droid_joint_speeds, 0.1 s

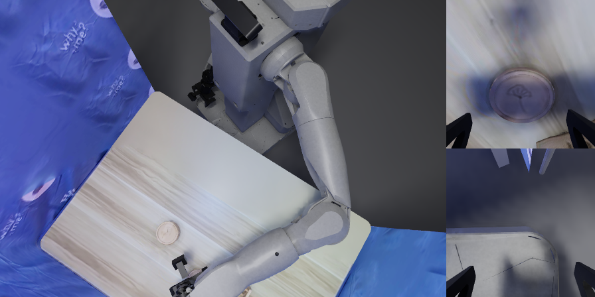R joints 53 -8 7 119 -13 -42 -13, 156 -195 -403, 38 1 -93, 0 -100 -1, 89. L joints 93 61 -94 -72 1 0 89, 669 486 54, 0 0 -100, -98 19 0, 89. Torso joints -590. Base. Camera 450 367 1091, -14 -17 -97, -78 63 0

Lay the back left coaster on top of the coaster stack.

[0.00, 0.00, 0.00, 0.00, 0.00, 0.00, 0.00, 0.01, -0.04, 0.00, -0.02, 0.00, 0.00, 0.00, -0.05, 0.00, 0.000, 0.000, 0.000, 0.00]
